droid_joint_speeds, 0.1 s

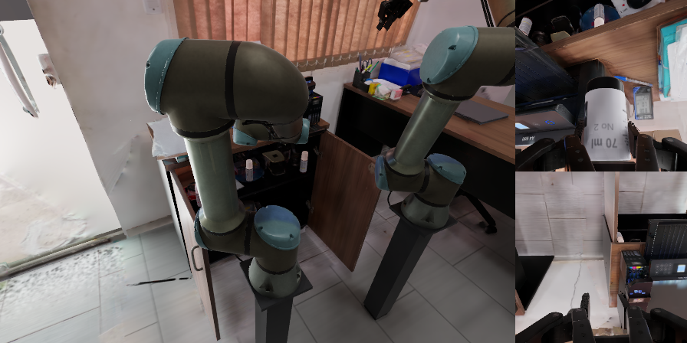R joints 57 -106 78 -83 -76 -33, 455 -366 765, 42 2 -91, -6 100 0, 35. L joints 55 -98 136 -185 -78 -7, 535 158 502, 79 -30 -53, 35 94 0, 48. Camera -416 548 944, 73 -33 -59, -41 -91 0

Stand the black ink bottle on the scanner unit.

[0.00, 0.00, 0.00, 0.00, 0.00, 0.00, 0.60, -0.09, -0.01, -0.54, 0.64, 0.48, -0.33, 0.91]
